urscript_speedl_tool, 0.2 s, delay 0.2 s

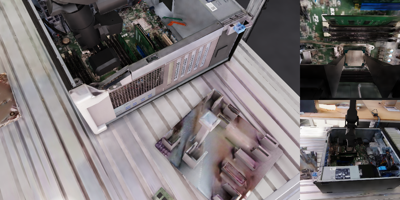R -135 512 387, 9 99 6, 52 0 -85, 48. Camera 554, 0 89 45, 100 0 0

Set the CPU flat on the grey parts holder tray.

speedl(in_tool([0.003, 0.000, -0.042, 0.00, 0.00, 0.00]), a=5)
rq_move(124)
